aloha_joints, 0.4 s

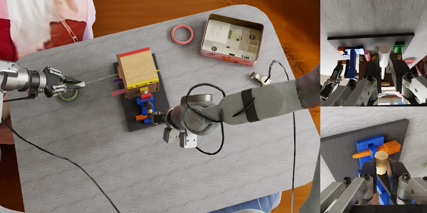R joints -150 -56 82 108 -30 -10 -30, 470 -7 91, 42 38 -82, 0 91 42, 17. L joints 149 60 -63 -42 92 23 -68, 608 193 157, 0 -73 -68, 100 2 -2, 13. Camera 106 63 1254, 31 -9 -95, -26 -97 0
[2.594, 1.054, -1.103, -0.739, 1.598, 0.404, -1.186, 0.13, -2.617, -0.969, 1.437, 1.884, -0.527, -0.181, -0.529, 0.17]

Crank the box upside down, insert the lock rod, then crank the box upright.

[2.602, 1.063, -1.103, -0.730, 1.599, 0.407, -1.183, 0.00, -2.617, -0.969, 1.437, 1.884, -0.527, -0.181, -0.529, 0.09]
